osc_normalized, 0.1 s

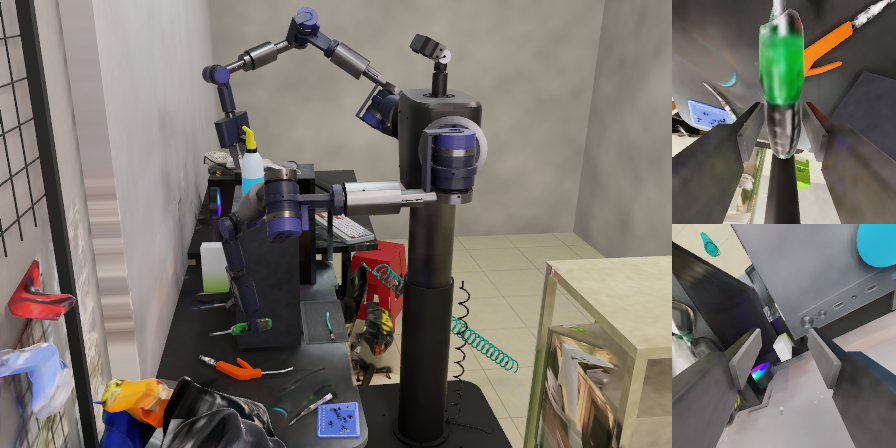R 531 -384 535, -17 0 -99, 49 87 -8, 44. L 500 158 200, -18 -4 -98, 28 -96 -1, 36. Camera 431 1775 1091, -10 -93 -34, -99 11 0

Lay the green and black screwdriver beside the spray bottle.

[0.000, 0.000, 0.000, 0.000, 0.000, 0.000, -0.01, 0.012, -0.191, 0.401, -0.014, 0.009, 0.160, 1.00]
